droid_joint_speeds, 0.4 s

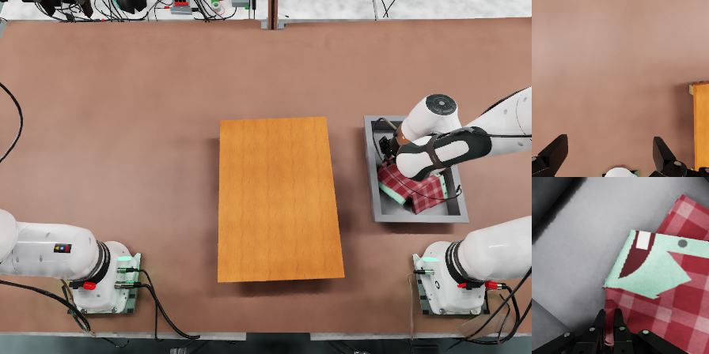R joints 4 3 17 -162 -3 166 71, 340 -387 36, 0 0 -100, -73 -69 0, 11. L joints -3 1 -2 -87 -2 82 1, 525 482 478, -11 -3 -99, -12 -99 4, 90. Camera -89 22 1038, 35 1 -94, 0 -100 -1

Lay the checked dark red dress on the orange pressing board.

[0.03, -0.26, 0.02, -0.02, 0.22, -0.22, -0.16, 1.00, 0.00, 0.00, 0.00, 0.00, 0.00, 0.00, 0.00, 0.00]
